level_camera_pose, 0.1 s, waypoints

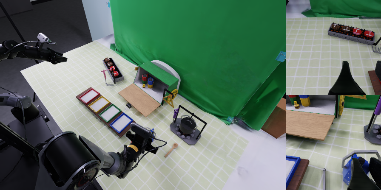R 31 627 319, 48 45 76, 85 0 -53, 20. L -430 478 688, 58 58 57, 70 0 -71, 45. Camera 698, 0 75 66, 100 0 0
R508657330548545576585500447020 L392619422558558557570500429045

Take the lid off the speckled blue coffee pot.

R508657331547545576585499448020 L392619422557558558571501429044
